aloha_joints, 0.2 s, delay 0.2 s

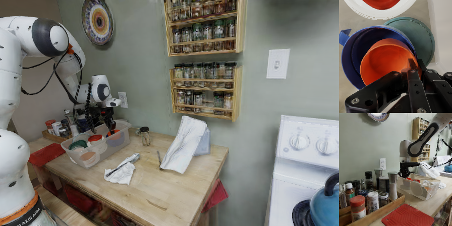R joints 6 23 18 -119 -12 141 49, 540 237 65, 1 -1 -100, 30 95 -1, 7. Camera -64 -598 518, 78 52 -35, 53 -85 -8
[0.108, 0.399, 0.314, -2.076, -0.211, 2.459, 0.849, 0.08]

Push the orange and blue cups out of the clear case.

[0.086, 0.201, 0.354, -2.031, -0.093, 2.221, 0.775, 0.00]
